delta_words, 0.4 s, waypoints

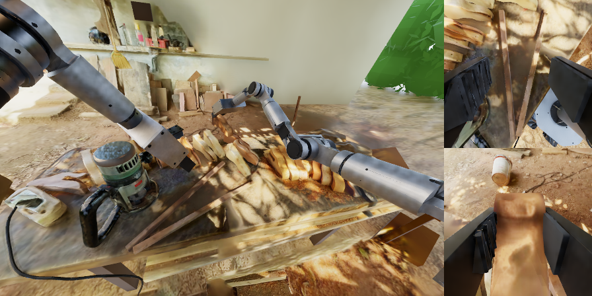R -3 324 741, -45 65 61, 83 6 56, 37. L -92 259 284, 33 86 38, 75 1 -67, 58. Base. Head -10 37. Camera 510, 4 60 80, 100 -7 0

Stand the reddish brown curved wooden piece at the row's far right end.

R down 5 away 8 tipaway 2 cw 1 tipright 3 close 11 L right 0 tipaway 0 close 1 B500500500 E501499
